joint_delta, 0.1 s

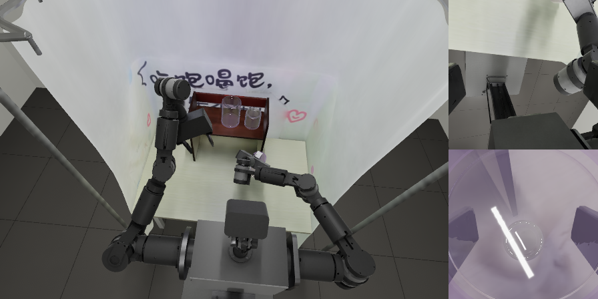R joints -9 115 157 46 61 -81 -69, 537 -93 163, 52 -31 -79, -50 -87 0, 67. L joints -42 111 10 17 -133 133 -39, 388 174 479, -6 -35 -93, 24 -91 33, 85. Camera -183 49 1310, 56 3 -83, 9 -100 2

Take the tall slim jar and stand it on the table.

R495500446486529540506493 L500500500500500500500501
